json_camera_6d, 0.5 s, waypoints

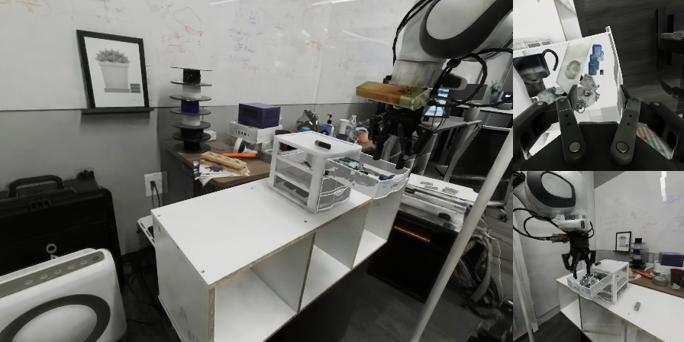R 313 -23 593, -9 92 39, 47 38 -80, 59. Camera 359, 8 -92 -38
{"arm": {"position": [0.313, -0.023, 0.593], "rotation": [0.881, -0.110, 0.460, 0.465, 0.379, -0.800], "gripper": 0.059}}

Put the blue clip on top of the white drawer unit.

{"arm": {"position": [0.313, -0.023, 0.593], "rotation": [0.881, -0.110, 0.460, 0.465, 0.378, -0.800], "gripper": 0.014}}
